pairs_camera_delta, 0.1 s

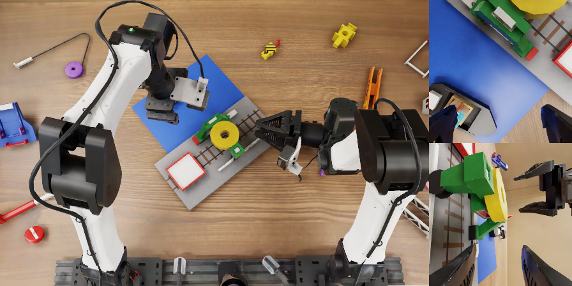R 111 -34 863, -98 -13 14, -6 -52 -85, 40. L -87 -86 846, 26 35 90, -20 93 -30, 73. Camera 890, -1 -31 -95

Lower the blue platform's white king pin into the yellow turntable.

R: rotation rx=+0.0 ry=-0.1 rz=-0.1 grip=+1 | L: position x=-34 y=-23 z=+3 rotation rx=+0.1 ry=-0.9 rz=-9.0 grip=-1
